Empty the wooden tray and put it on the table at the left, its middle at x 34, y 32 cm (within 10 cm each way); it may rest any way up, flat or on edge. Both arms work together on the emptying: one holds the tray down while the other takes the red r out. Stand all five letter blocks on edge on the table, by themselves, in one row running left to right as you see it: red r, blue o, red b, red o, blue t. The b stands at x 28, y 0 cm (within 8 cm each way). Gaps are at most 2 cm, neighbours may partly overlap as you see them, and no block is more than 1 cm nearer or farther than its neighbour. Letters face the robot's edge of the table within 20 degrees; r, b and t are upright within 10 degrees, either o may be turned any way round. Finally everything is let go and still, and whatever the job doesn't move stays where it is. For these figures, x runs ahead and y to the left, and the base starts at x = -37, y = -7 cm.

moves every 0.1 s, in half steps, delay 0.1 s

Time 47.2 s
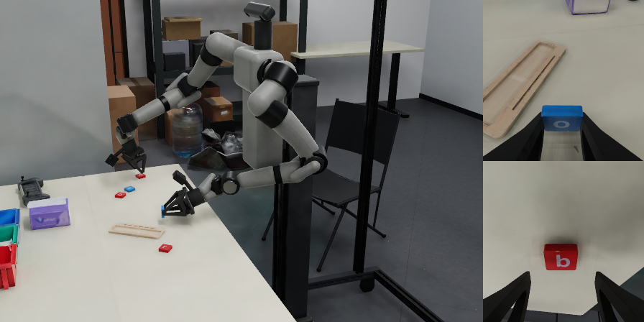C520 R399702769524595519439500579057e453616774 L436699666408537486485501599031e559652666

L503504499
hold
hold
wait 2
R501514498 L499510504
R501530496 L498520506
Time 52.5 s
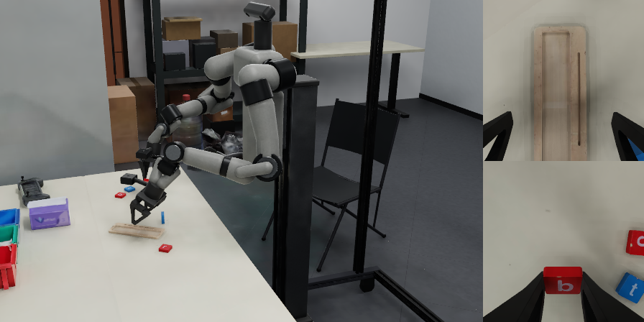C520 R417694717483592465404493527030e484630791 L419696648455588513528501596087e521646635

R521498444474522514490 L506524500
R516496444472524517490 L509516503
R518496445472524517490 L504504501
R522498446473522516490
R521496444473522516490
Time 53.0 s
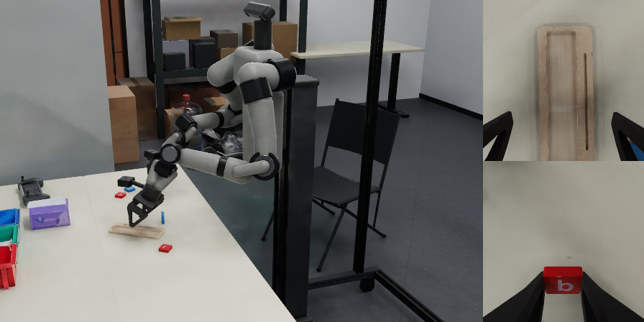C520 R422693703462578451413488548030e502643783 L419698647456589513529501596087e519645633

R520496446473524516490
R517500449473524516490 Le497492490
R518506451476524514490e545512465 Le497492490
R522508453476524514490e535510468
R520502452476522514490 L497496497
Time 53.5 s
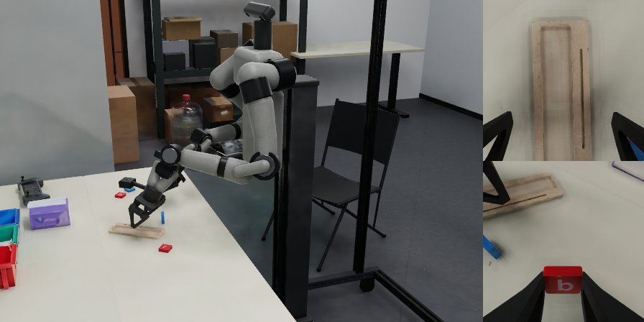C520 R427692689440557444427489568030e517648773 L420699648457589513530500595087e519645633

R513504471485512507490 L498498499
R509506476486512508490
R504504472483516513490
R512510473485514507490
R511518483486514508490
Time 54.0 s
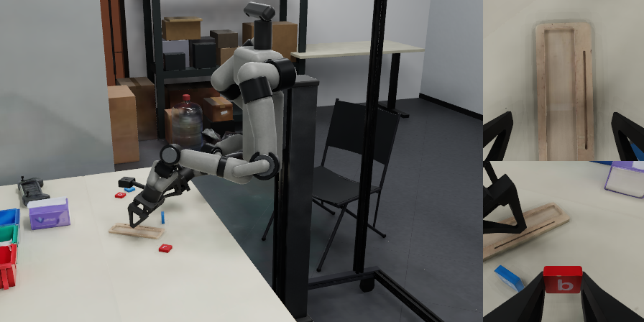C520 R430692681427541445438495578030e524650765 L419699647457589513530501595087e519645632

R500512487485516512490
R505514491492508505490e507504481 Le498494493
R503506497e490500505 Le498494495
R500504496494504504490
R500506494494504504490e491502497 Le498498499
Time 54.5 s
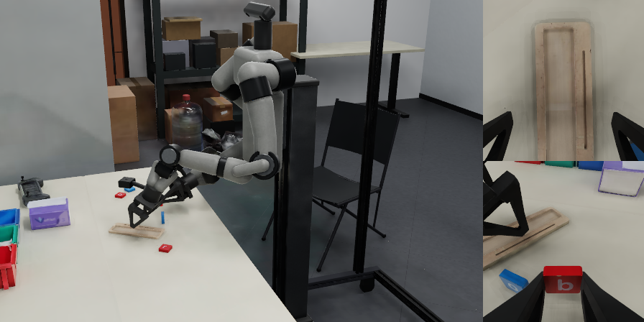C520 R431694679420532449445499584030e527651760 L419699647457589513530501596087e519644632

R502510494
R498506495
R495508496e502502488
R497512497e505502487
R499512497
